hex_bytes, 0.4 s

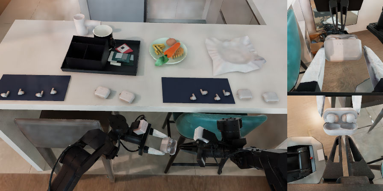R 158 729 325, -85 47 24, 27 1 96, 9. L 91 741 344, 96 2 -28, -28 0 -96, 60. Camera 751, 2 79 61, 100 -2 0

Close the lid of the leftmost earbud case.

774807851800800800E97800800800800800800CEA
